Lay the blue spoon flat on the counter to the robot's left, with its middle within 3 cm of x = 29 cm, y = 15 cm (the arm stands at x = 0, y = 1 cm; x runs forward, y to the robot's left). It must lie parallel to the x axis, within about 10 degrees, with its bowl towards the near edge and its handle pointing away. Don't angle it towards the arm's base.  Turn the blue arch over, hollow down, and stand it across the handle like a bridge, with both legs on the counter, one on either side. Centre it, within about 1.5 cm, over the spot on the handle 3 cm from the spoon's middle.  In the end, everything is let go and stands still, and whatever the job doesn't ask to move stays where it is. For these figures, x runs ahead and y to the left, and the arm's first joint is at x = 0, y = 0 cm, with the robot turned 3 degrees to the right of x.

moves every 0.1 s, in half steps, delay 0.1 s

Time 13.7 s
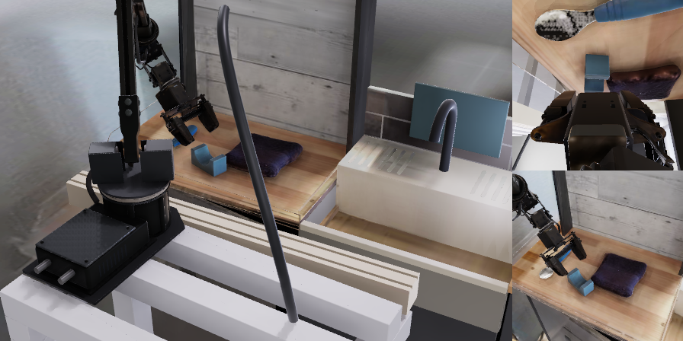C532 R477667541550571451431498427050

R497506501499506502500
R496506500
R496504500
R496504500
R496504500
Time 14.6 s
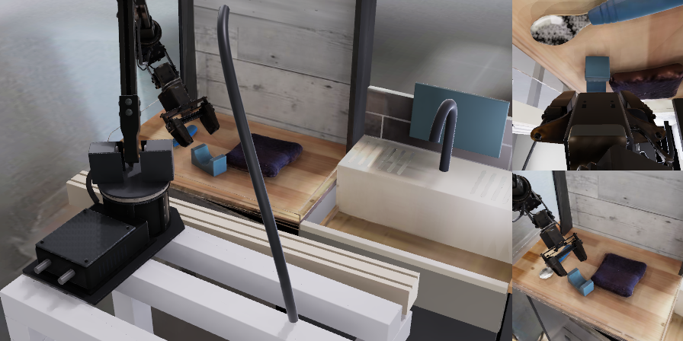C532 R477668541548571448428498431050

hold
R500510500500502500500
R503522499
R504532500503502499500
R504536500
R506532500
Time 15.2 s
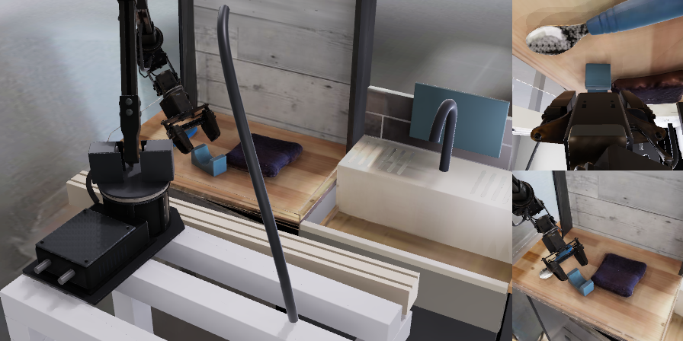C532 R477671540547570446426498432050

R506528500503502499500
R506522500
R504516502
R503508503502498501460
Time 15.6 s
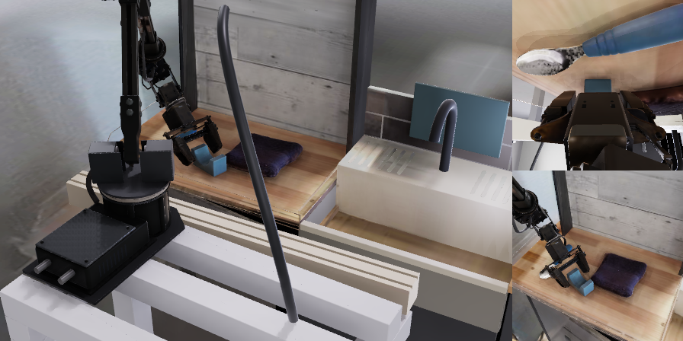C532 R477677539546570445425498434050

R503504503502498501460
R503502503503498499463
R503502503503498499471
R503502503503498499471
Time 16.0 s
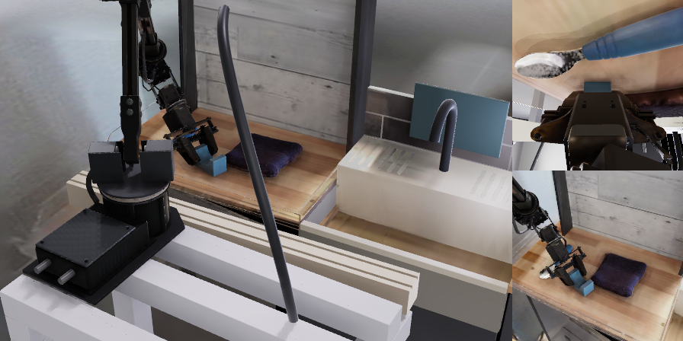C532 R478677539546570445425498434029

R500502504502498501471
R500488500
R497474497
R495460496
R495448496
R498452495
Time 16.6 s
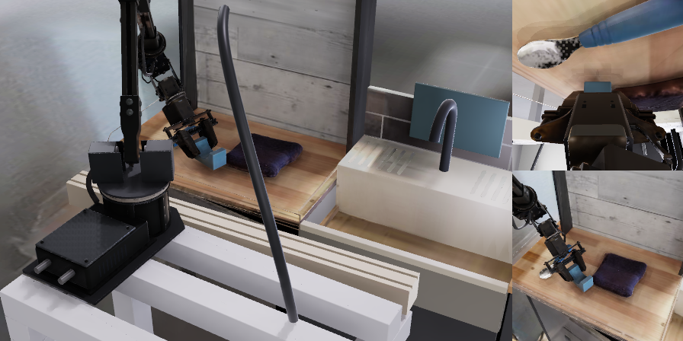C532 R478672540546572449425500434029

R498458495
R498474495
R498486495
R499494493
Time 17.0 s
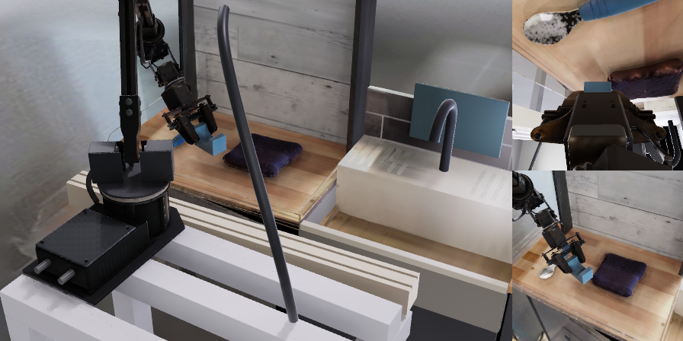C532 R478667541546573449425501433029

R499494493
R499494493
R499494493
R499494497
R499496497
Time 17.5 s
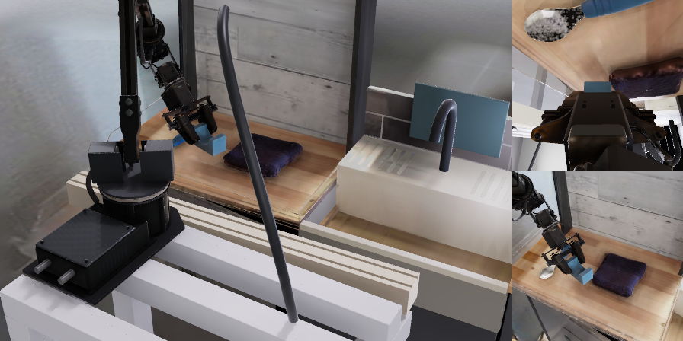C532 R478667540546572448425500433029

hold
hold
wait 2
R497494501508498508490
R497488503514496512490
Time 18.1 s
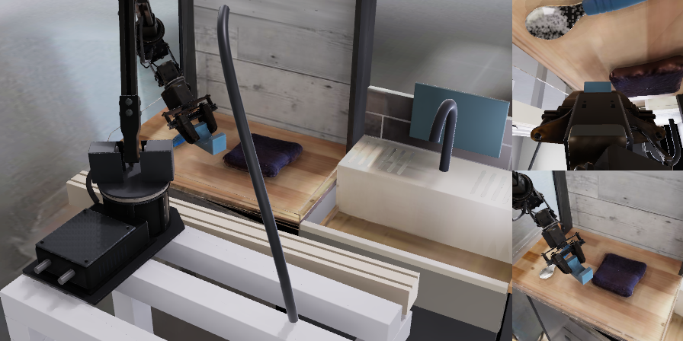C532 R478666539546572448426499433029

R494480504524494521490
R496480505529492525490
R498482504530492528490
R498486504532494528490
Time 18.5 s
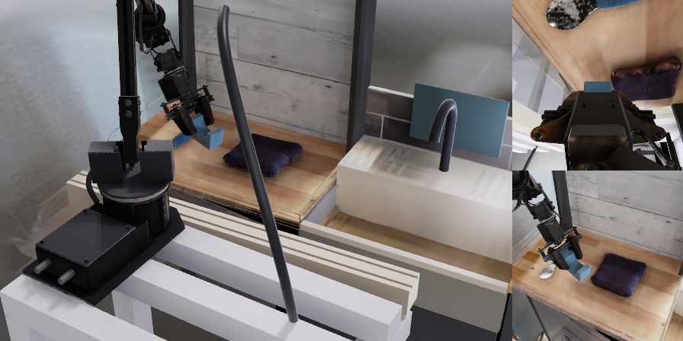C532 R476662540538584461430498428029

R498490504532496528490
R498490504530494528490
R501494503530494528490
R500498504529496529490
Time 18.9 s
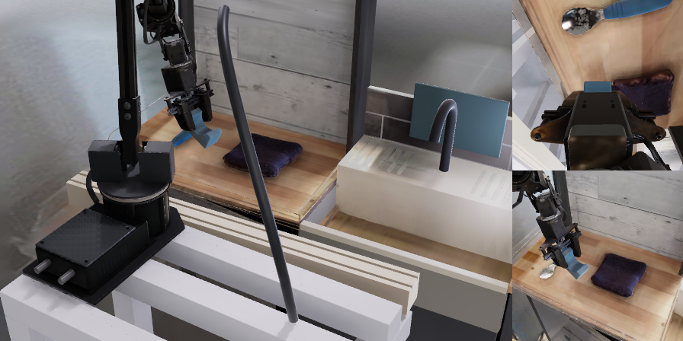C532 R475660540518597482436498423029

R500500504527496529490
R501504503527496529490
R501504503527498529490
R503504503527498529490
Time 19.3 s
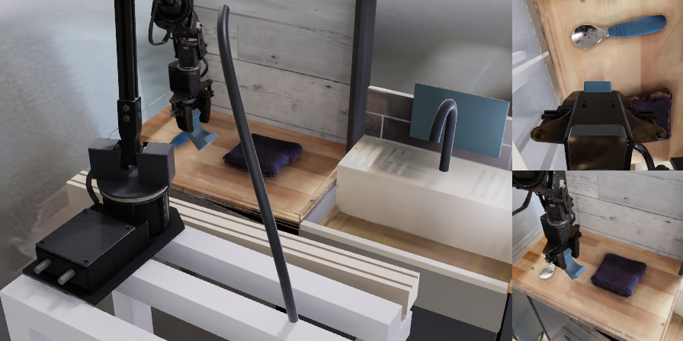C532 R473661540495600499442497419029

R503504503524498530490
R506506502524498530490
R506508502524498530490
R506512500523500529490
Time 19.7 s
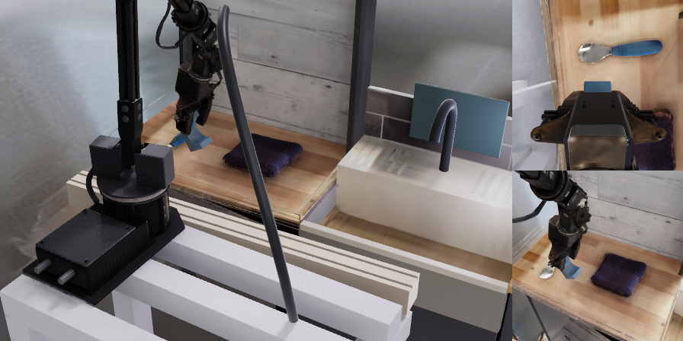C532 R472661540475596514447498415029

R505516498520500530490
R504520495517498533490
R500520496514496534490
R502522496514498534490
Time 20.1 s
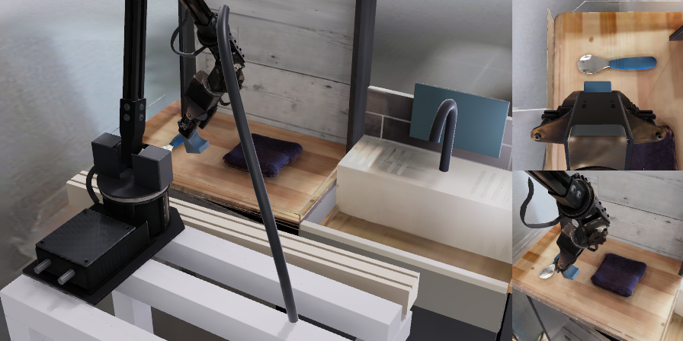C532 R472663541454585527452502412029

R501524498512498529490
R503524499509500521490
R503524499504502512490
R503520499500502506490
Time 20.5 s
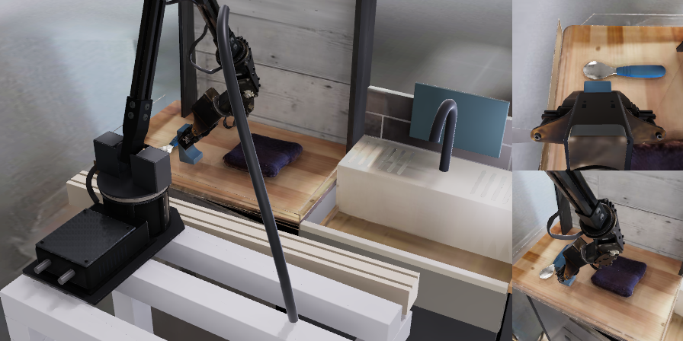C532 R471668540439573531455500411029

R503512499498502504522
R504506502499502502522
R506502502502502501519
R504502502
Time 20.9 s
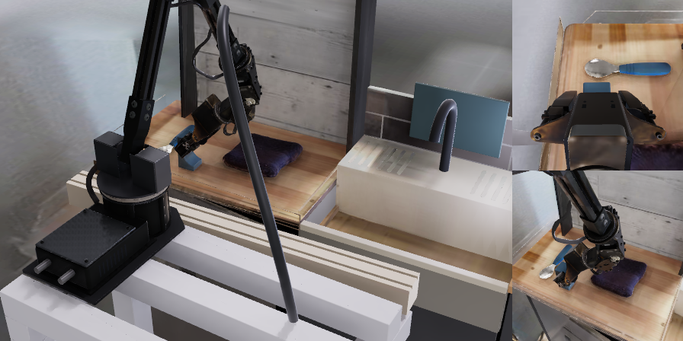C532 R471670539437572531455499411048

hold
hold
hold
R501500503495502491500
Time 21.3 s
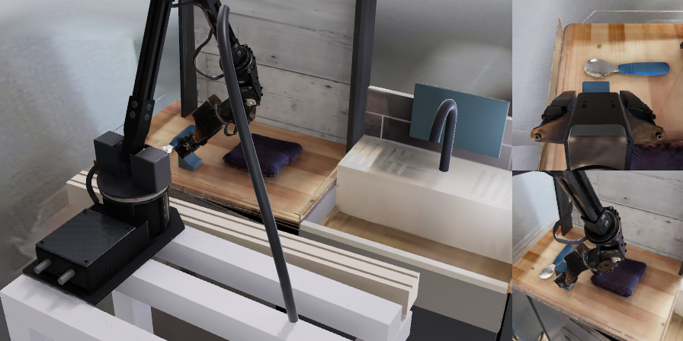C532 R471670539437571531454499411050

R500498500490502483500
R500496500484498472500
R498494499482494464500
R495492502483494463500
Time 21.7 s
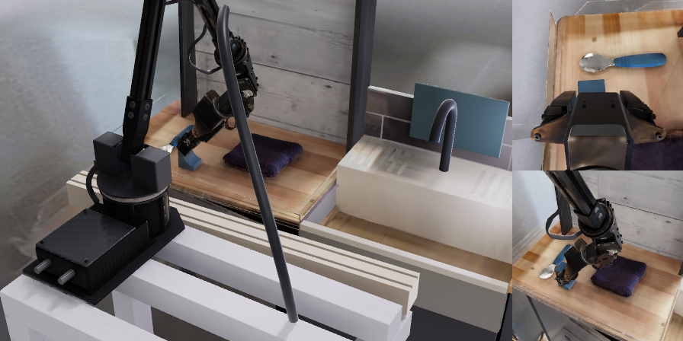C532 R472669540446580527450496413050

R495492502483496463500
R495494502484494461500
R497496503484494461500
R496496505485494463500
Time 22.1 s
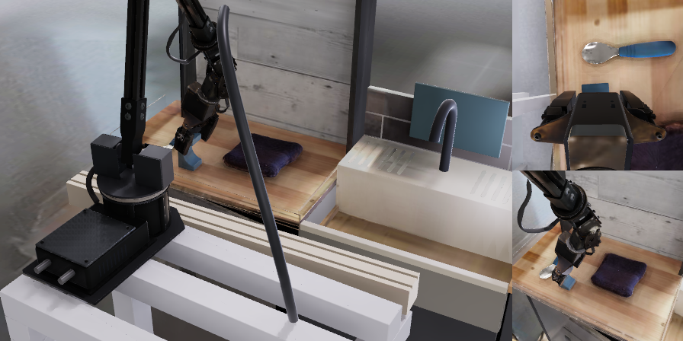C532 R472669539468594513450495414050

R495496507485494463500
R497498507486492462500
R494498508486492462500
R494496508487492464500
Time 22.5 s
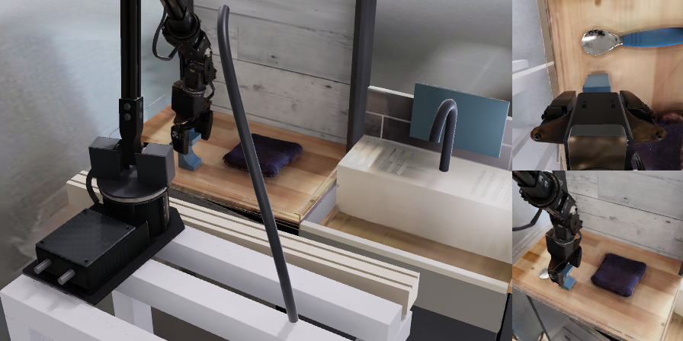C532 R472669538492600499449495414050

R492498508484492465500
R492500503482494466500
R492500503480494466500
R492500503480494466500
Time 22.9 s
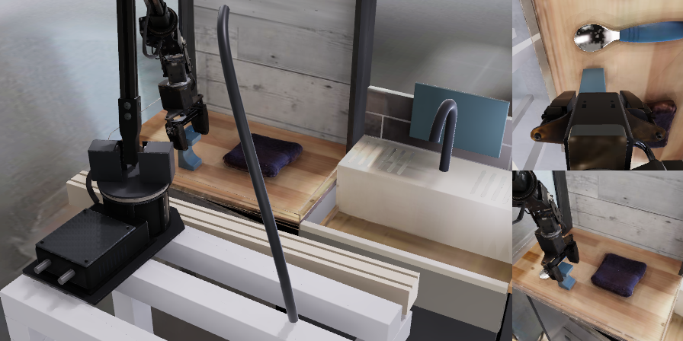C532 R472668539517598488449498414050

R494500504482494466500
R494500504482494466500
R495500502482494464500
R494500504482494464500
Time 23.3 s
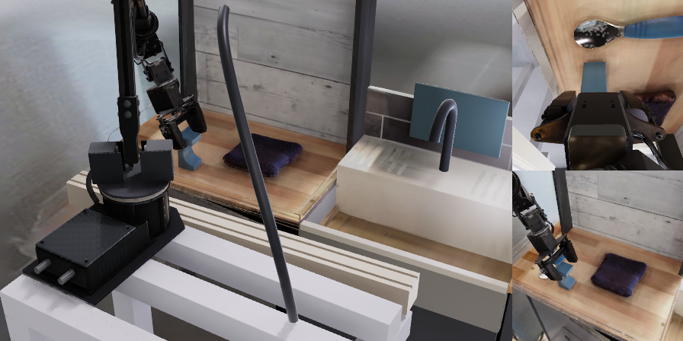C532 R472668539538589474448498414050

R493500506482494466500
R495500507484494472500
R496502505487494475500
R496500505494496484500
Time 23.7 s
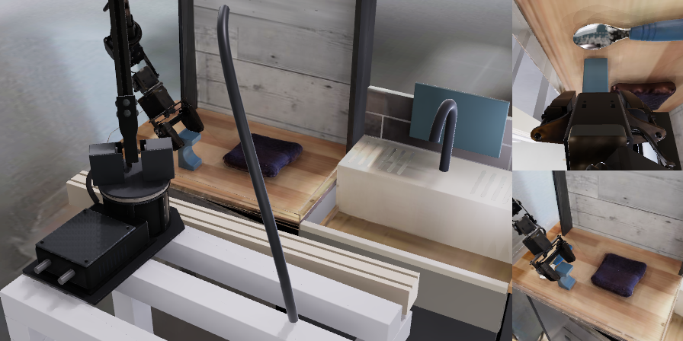C532 R471668539557573463449497414050

R497502503498496495500
R498498504
R500498504
R500498504
R500498504
hold
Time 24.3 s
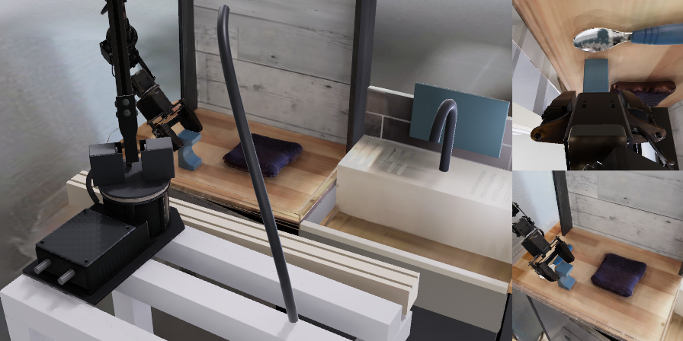C532 R471668539559571462449497414050

hold
hold
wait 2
R498506495502500501493
R498514490501500498493
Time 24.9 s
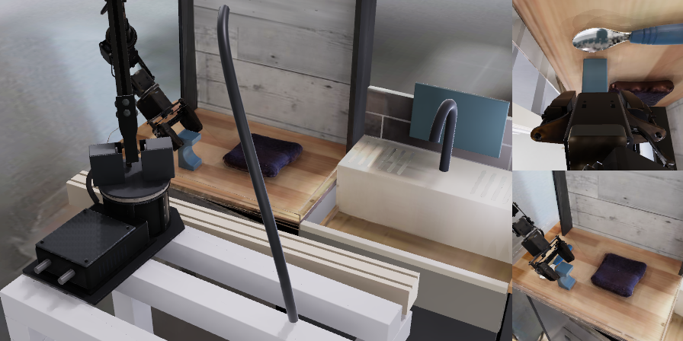C532 R471668540560571463449498414048

R497514492
R496514494
R497510497501498503460
R499508497501498503460
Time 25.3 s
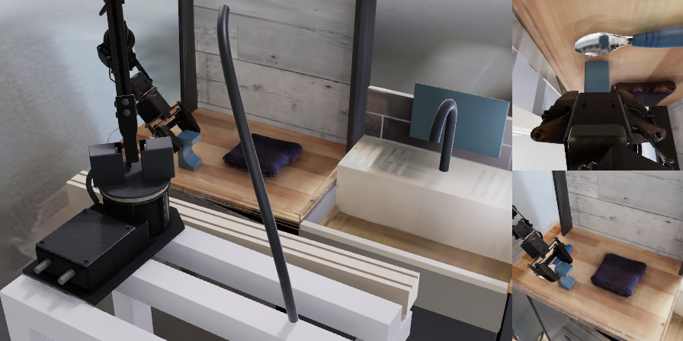C532 R470669539561570463449499414037

R501506498502498501470
R501506498501498503470
R498504499501500503470
R499490502504500506490
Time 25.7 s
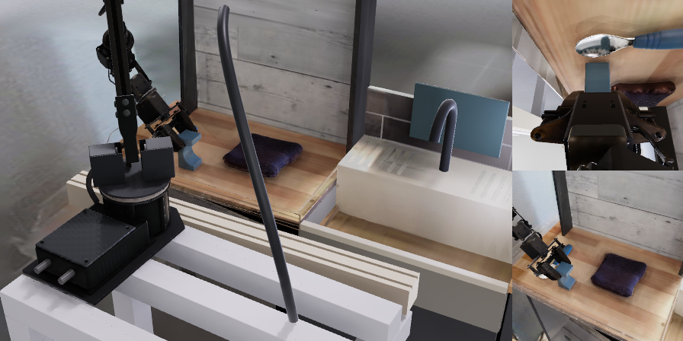C532 R470669539561570464450499413030

R500478504504500510490
R500470511509500519490
R499470517517500527490
R503478519520502534490
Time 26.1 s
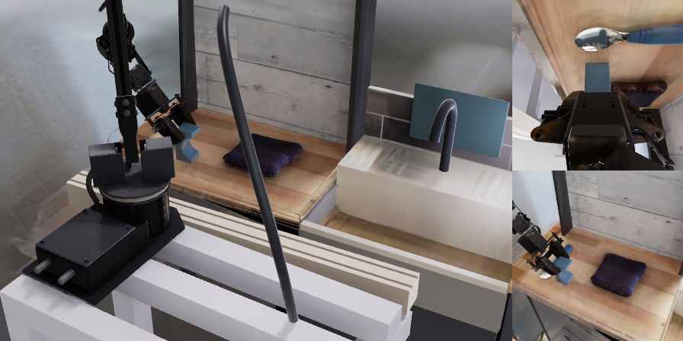C532 R470665542555579471454500411030

R504484517520502536490
R505488519520504536490
R505492519520504536490
R505492519520504536490
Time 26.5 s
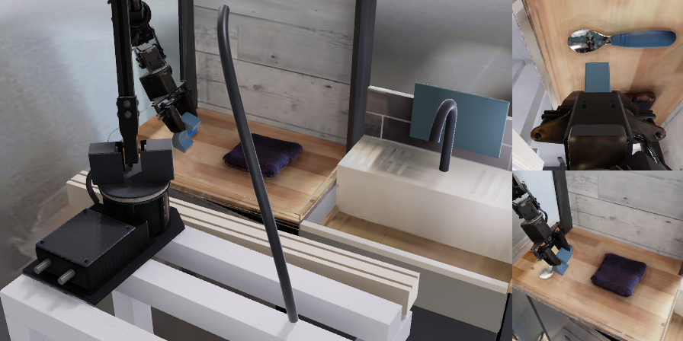C532 R470664545535592481455499411030

R505492519521502537490
R507492520521502537490
R507494520520504536490
R507494520520504536490
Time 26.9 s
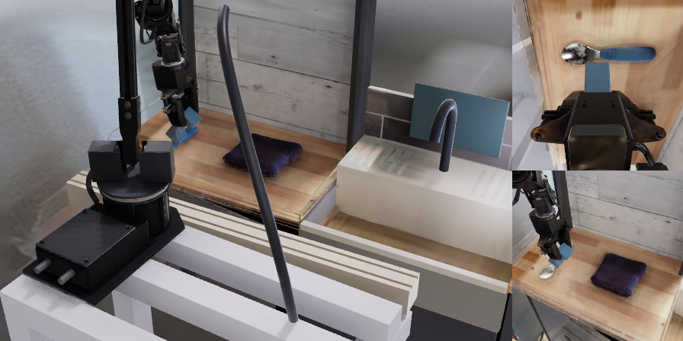C532 R469663550507600495456498410030

R507492520520504536490
R507492520520504534490
R508492523520504534490
R508492523520504536490
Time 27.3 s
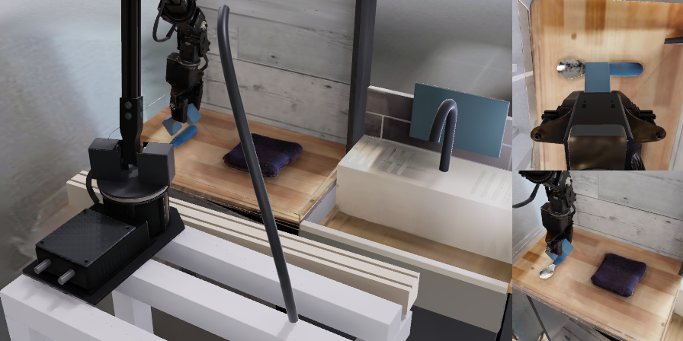C532 R469662553484598506457499410030

R509494521520504536490
R509498521517504537490
R506496518515502537490
R508496512510502524490
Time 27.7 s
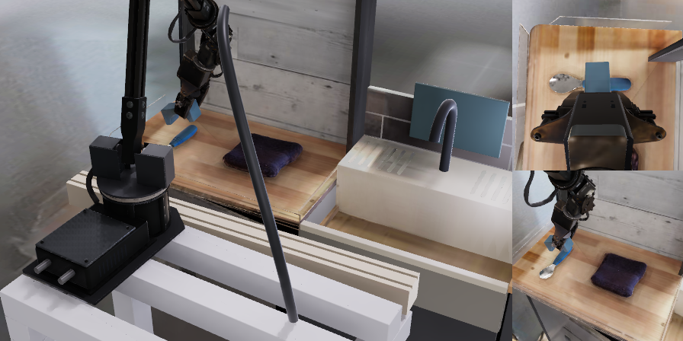C532 R469662557460590519457500410030

R504496510509502521490
R502494516513500525490
R503494514513500525490
R505496513512502524490
